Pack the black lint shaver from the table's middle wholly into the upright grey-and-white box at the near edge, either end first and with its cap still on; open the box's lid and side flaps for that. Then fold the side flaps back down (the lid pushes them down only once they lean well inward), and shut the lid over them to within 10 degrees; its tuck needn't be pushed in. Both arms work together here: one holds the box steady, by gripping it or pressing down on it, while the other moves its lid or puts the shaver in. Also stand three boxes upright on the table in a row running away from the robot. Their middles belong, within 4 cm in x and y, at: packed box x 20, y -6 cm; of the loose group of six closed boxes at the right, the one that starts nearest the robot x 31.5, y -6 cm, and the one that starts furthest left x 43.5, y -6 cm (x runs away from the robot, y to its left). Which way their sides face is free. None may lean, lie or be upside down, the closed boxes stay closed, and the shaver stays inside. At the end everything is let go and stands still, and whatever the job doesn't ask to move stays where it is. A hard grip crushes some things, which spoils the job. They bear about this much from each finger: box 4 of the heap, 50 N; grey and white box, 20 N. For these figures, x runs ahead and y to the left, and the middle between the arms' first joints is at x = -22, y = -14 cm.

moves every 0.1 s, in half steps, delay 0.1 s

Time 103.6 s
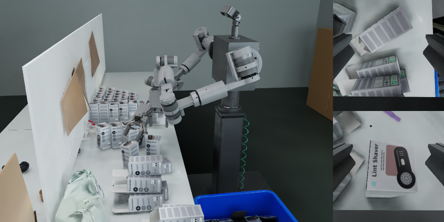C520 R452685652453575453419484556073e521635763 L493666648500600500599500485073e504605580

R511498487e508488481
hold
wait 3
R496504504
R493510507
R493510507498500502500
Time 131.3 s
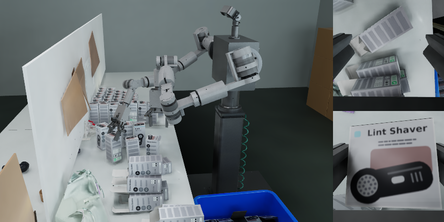C520 R422696672464581454438516577073e508625766 L493666648500600500599500485073e504605580

R499498492e495484489
R498498498
hold
hold
hold
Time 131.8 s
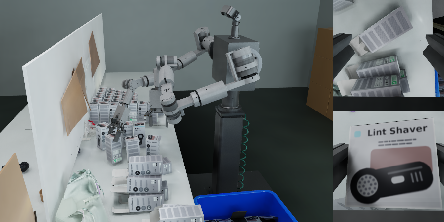C520 R422696670465582456438515577073e506621763 L493666648500600500599500485073e504605580

R500504500
R500506500
R500506500
R500506500
R500506500
R500506498
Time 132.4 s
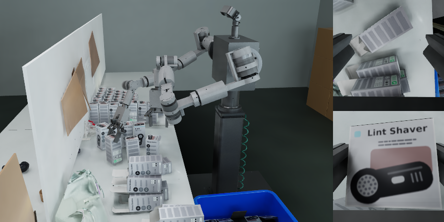C520 R422698670465583456438515577073e506621763 L493666648500600500599500485073e504605580

R500504498
R502504500
R500504500
R500504500
R500504500
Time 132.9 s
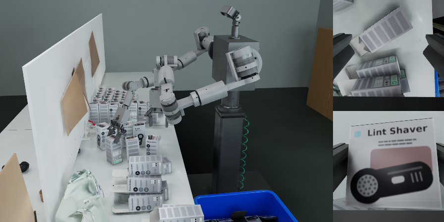C520 R422699670465583456438515577073e506621763 L493666648500600500599500485073e504605580

R500504500
R500506500
R500506500
R500504500
R500504500
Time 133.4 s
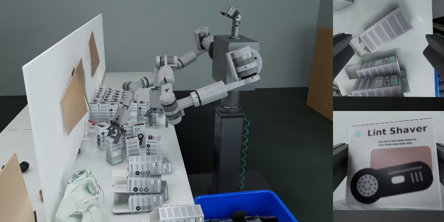C520 R422699670465582455438515577073e506621763 L493666648500600500599500485073e504605580

hold
hold
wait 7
R500500500500500500514
hold
hold
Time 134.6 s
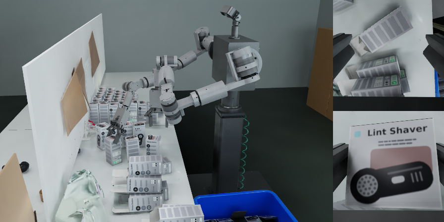C520 R422699669464582455438515577073e506620762 L493666648500600500599500485073e504605580

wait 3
R500498502504500504500
R498494502511500509500
R498494502513500509500
R498492500511500511500
R498492500511500511500
